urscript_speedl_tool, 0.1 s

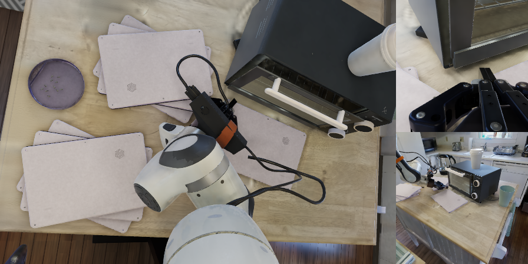R 276 699 133, 66 44 61, 68 -1 -73, 2. Camera 735, 26 96 8, 97 -26 0

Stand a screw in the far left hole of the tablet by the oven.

speedl(in_tool([-0.004, -0.003, 0.003, 0.00, 0.00, 0.00]), a=5)
rq_move(255)
